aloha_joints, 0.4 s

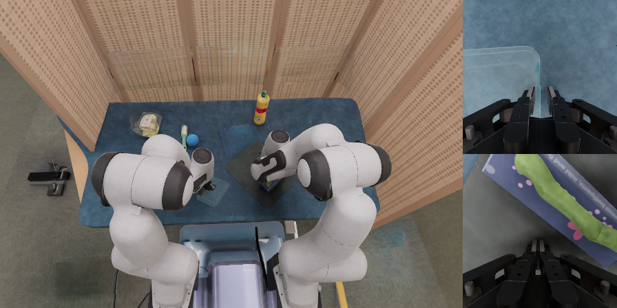R joints -4 17 15 -146 -7 166 71, 446 -142 23, 3 5 -100, -99 15 -2, 1. L joints -11 8 -1 -160 26 169 129, 360 151 27, 5 7 -100, 53 85 9, 18. Camera -102 42 1176, 48 -2 -87, 0 -100 2
[-0.195, 0.147, -0.020, -2.794, 0.460, 2.949, 2.245, 0.21, -0.066, 0.305, 0.260, -2.556, -0.123, 2.893, 1.232, 0.01]

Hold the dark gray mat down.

[-0.161, 0.069, -0.067, -2.757, 0.276, 2.835, 2.318, 0.68, -0.125, 0.215, 0.324, -2.569, -0.058, 2.796, 1.178, 0.00]
